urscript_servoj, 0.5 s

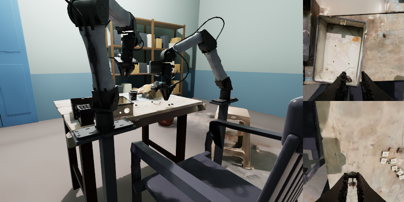R joints 67 121 94 -62 0 -25, 159 -31 51, 1 -1 -100, 100 2 1, 14. L joints -53 77 70 -69 -16 -47, 203 215 185, 36 -1 -93, -6 -100 -1, 22. Camera -519 575 245, 78 -58 -23, -59 -81 0
servoj([1.1644, 2.1177, 1.6353, -1.0878, 0.0069, -0.4334]) # right
rq_move(217) # right
servoj([-0.9179, 1.3498, 1.2190, -1.1977, -0.2841, -0.8262]) # left
rq_move(196) # left

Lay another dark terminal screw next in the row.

servoj([1.1625, 2.1509, 1.5877, -1.0110, 0.0038, -0.4356]) # right
rq_move(255) # right
rq_move(198) # left
